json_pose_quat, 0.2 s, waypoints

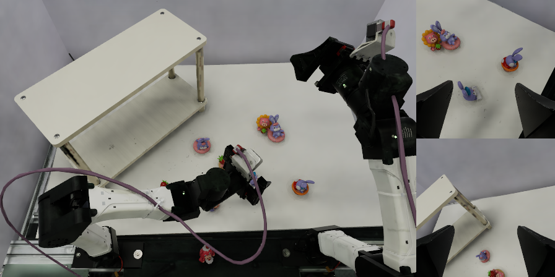R 325 -224 457, 96 26 -12, 18 -87 -46, 83. L 181 -122 194, 59 -79 -19, -79 -61 6, 83. Camera -165 9 952, 51 0 -86, -1 -100 0
{"right": {"position": [0.325, -0.224, 0.457], "rotation": [0.240, -0.743, 0.081, -0.620], "gripper": 0.083}, "left": {"position": [0.181, -0.122, 0.194], "rotation": [0.301, 0.698, -0.325, 0.562], "gripper": 0.083}}

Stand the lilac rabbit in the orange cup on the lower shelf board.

{"left": {"position": [0.171, -0.153, 0.178], "rotation": [0.320, 0.670, -0.330, 0.583]}}
